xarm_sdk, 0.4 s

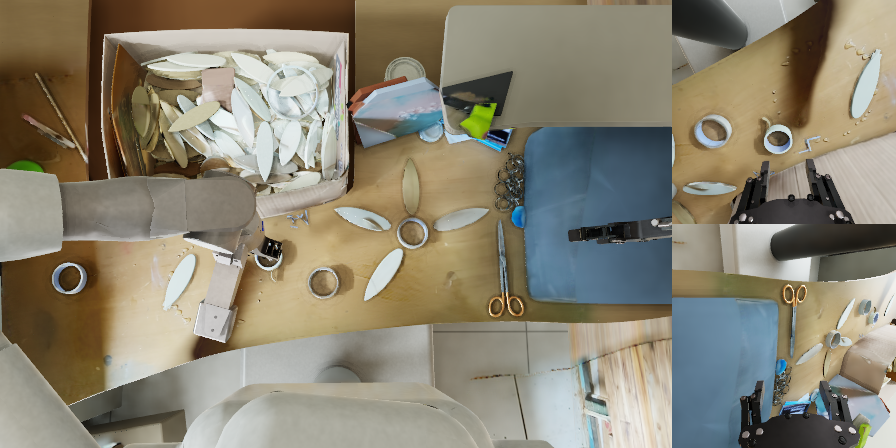R 285 -387 126, 1 58 -81, -4 81 58, 68. L 271 128 85, -3 2 -100, 26 97 1, 44. Camera 152 1 988, 17 0 -98, 0 -100 0
right.set_servo_cartesian([284.6, -386.6, 125.7, 144.4, 1.9, -178.5])
right.set_gripper_position(827)
left.set_servo_cartesian([271.0, 128.2, 85.5, 179.3, -1.8, 165.1])
left.set_gripper_position(530)

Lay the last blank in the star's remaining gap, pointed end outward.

right.set_servo_cartesian([284.5, -386.7, 125.6, 144.4, 1.9, -178.5])
right.set_gripper_position(848)
left.set_servo_cartesian([263.4, 148.4, 79.9, 179.3, -3.2, 164.4])
left.set_gripper_position(538)
